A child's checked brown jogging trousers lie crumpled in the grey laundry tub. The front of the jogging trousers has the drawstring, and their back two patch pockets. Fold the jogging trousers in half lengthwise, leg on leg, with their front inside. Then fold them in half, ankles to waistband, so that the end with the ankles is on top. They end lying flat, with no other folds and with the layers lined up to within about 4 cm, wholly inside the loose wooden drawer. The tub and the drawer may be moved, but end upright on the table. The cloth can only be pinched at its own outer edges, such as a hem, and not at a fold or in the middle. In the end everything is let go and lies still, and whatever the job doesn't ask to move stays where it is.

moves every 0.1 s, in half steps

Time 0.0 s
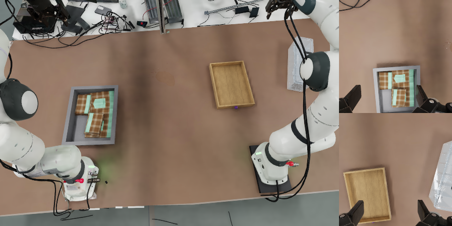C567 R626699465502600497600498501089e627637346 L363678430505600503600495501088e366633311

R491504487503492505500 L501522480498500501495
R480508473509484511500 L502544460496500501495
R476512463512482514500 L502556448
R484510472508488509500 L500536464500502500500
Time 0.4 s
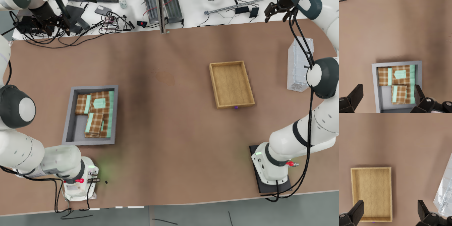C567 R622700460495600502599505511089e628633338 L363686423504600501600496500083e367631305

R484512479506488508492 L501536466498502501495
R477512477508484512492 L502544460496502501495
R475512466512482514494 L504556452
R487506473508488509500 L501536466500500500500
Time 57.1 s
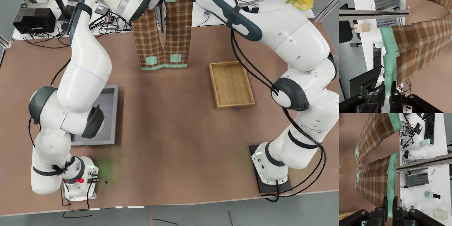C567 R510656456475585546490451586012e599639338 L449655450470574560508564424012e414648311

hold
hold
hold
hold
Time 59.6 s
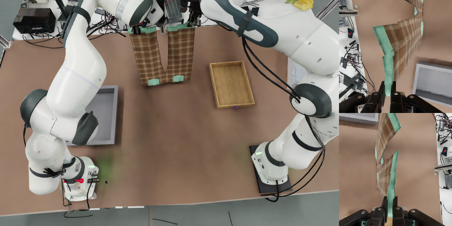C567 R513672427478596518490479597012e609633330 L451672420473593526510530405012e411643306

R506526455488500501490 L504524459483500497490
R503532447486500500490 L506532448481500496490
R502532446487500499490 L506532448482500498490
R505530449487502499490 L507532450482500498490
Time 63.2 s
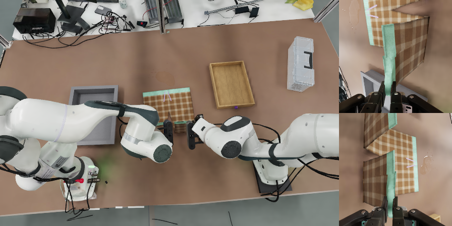C567 R523747339473578557491439579012e637631289 L460747333470578555509560420012e379630294

R500532471509502503490 L509536463513502501490
R498528475511502502490 L511530466512500499490
R499538462514502503490 L510536460512500499490
R500548450516502502490 L507548450516502502490
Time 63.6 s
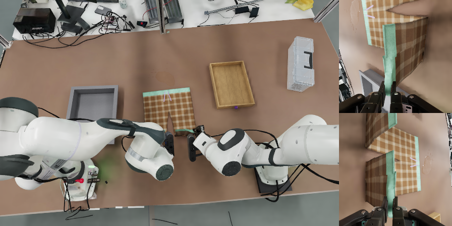C567 R524755331472572564492432573012e631631286 L461755325469572562508567426012e388631285

R498544453514502503490 L510552446517502501490
R496546457514502503490 L512548449512500499490
R497546456511502502490e418492564 L508542454509500499490
R497544456509502503490e388494635 L508544454510500501490
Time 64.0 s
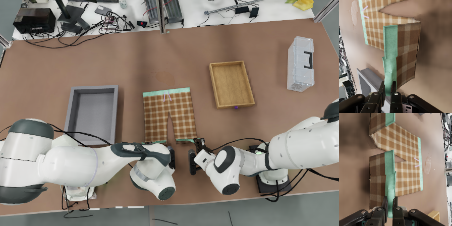C567 R525765321471565570493425566012e618631294 L462765315468565569507574433012e399635271

R498538465507502500490 L507548450510502501490
R495530474506502501490 L508532468
R492528469507502503490e393548610 L508530468504500499490
R496520472508500504490e421540569 L503520476
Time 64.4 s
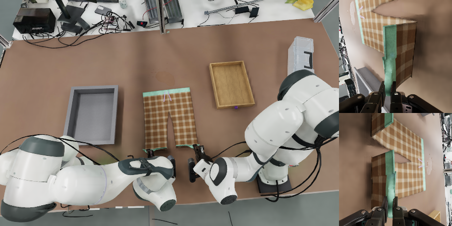C567 R526772314471561574493422562012e597636317 L463772308468562572507577437012e405641261

R501534466507502503490 L506534465507502500490
R494530473507502503490 L505538461510502501490
R497530463508500502490 L506536462508502502490
R499526474508502502490 L504528471506500501490
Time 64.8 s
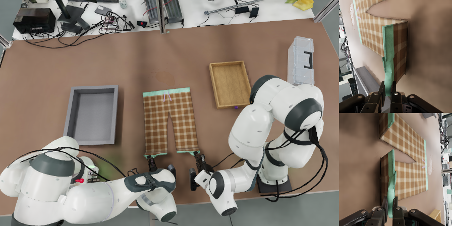C567 R526779308471557577493419558012e581645321 L464779302468557576506581441012e410647252

R496522486 L503518479
R496516486 L504516481
R498512487 L503514483e501516473
R496510491 L503514486e500516471
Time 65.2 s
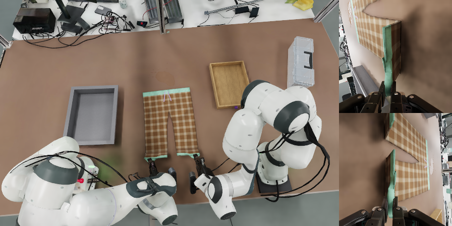C567 R527782305471556577494418557012e576650321 L464782299467557576506581442012e412650249

R497512492 L503512486
R497510492 L501512487
R497510492 L502512489
R497508492 L502512489
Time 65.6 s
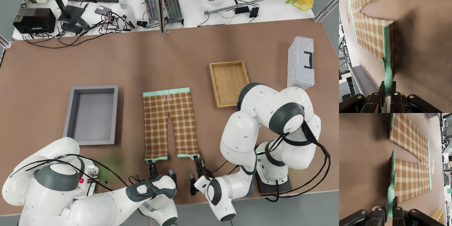C567 R527785303471556577494418557012e573652320 L464784297468557576506581442012e412652246

R495506496501502502524 L502508492502502499525
R496500501501502502524 L501504494502502499525
R496500501500500500524 L501502497500502500524
R497500499500500500515 L501500497500500500514
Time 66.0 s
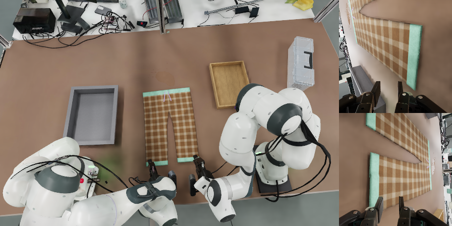C567 R527785303471556578494418557033e572653320 L464785296468556576506582442034e412652245

R498500501500502500506 L501500497500500500505
L501502497
hold
hold
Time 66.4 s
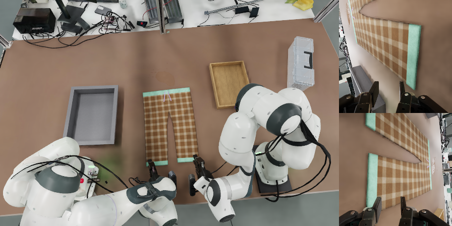C567 R526785303471556578494418557036e572653320 L464785296468556576506582442037e412653245

hold
hold
hold
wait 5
R502470477 L507464486
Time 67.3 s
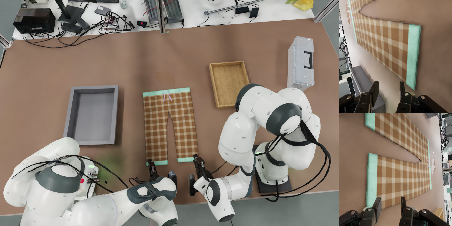C567 R526785302471556578494418557036e573652320 L465784296468556576506582442037e411651246

R503440457497500499500 L512430471497500499500
R497446471489506502500 L497428499487500499500
R494478502482514502500 L477458544477500498500
R490508521480514499500 L467488570476500497500
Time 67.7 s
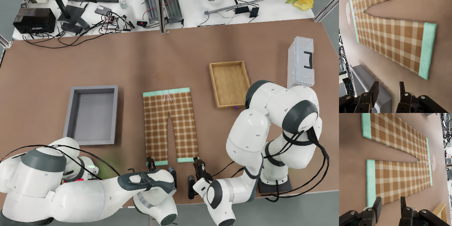C567 R525777298476562574499423564036e579646320 L463773299468565570508575434037e404641257

R487502516483510499500 L472482559478502496500
R486492507486508500500 L474472548483502497500
R484490513486510500500 L470474556482500498500e447464586
R486496512488508501500 L480486542486500497500
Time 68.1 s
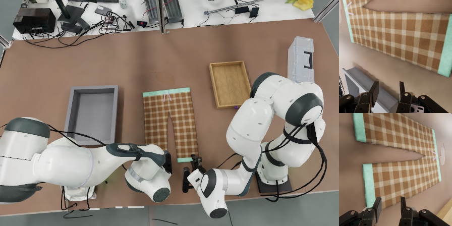C567 R522776301481570569504431572036e583644325 L458768310470574560510565425037e394633275

R486498512488508501500 L481484539486502497500
R485496510487508502500 L477480544484504498500
R479492516484510501500 L469474562479500497500
R490496514488506501500 L475482545484498498500
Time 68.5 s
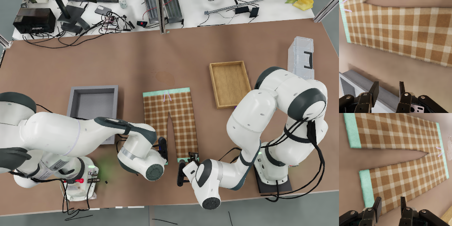C567 R519776304485577563510438578036e587643329 L454764321473582550511555417037e383630292

R489496509490508499500 L478482539487500499500
R487496509488510501500 L479482540487504499500
R478494517484510501500e522490512 L471474558479500497500
R487498513488506501500e519490507 L473482547482500498500e429518578
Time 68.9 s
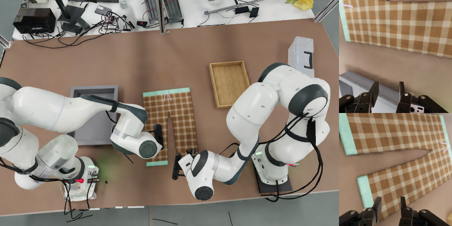C567 R515775307490582556516446583036e589643333 L449759331474588540512544411037e369632306

R491496511489506502500 L479484538487502499500e443520559
R488494508487510502500 L479482538487502499500
R479492519484512501500 L471476558480500499500
R486496514490506499500 L475484545484500498500
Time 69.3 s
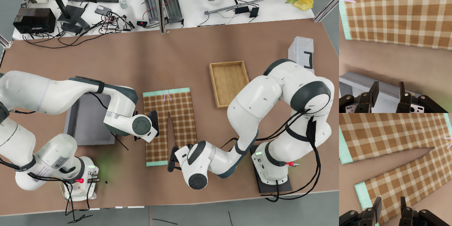C567 R512774310493587549522454586036e592642335 L444755341476592530513534407037e356636316

R489498505490506499500 L481486537487502499500
R487496506487510502500 L482480538486502500500
R478494517482512502500 L472474559479500497500
R487500513488506501500 L474484541482500498500
